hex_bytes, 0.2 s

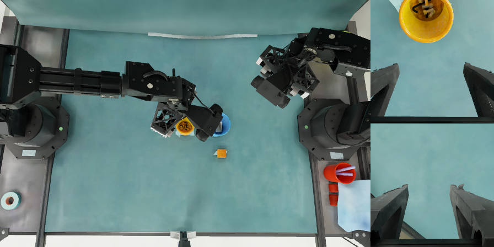R 260 633 251, 1 100 -2, -76 2 65, 40. L -28 669 169, -4 100 -1, -51 -3 -86, 65. Camera 788, 1 98 21, 100 -1 0

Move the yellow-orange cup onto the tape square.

8008008008008008006485928137EA7FB8047B9000
